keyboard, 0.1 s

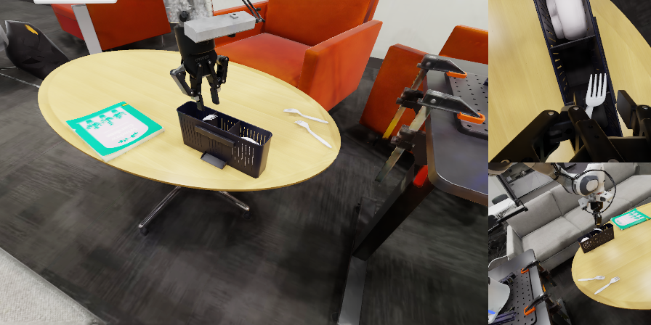R -75 295 498, 13 98 -12, -74 1 -67, 39. Camera 453, 2 70 71, 100 -3 0

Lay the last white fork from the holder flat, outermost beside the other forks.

> d1 f4 s1
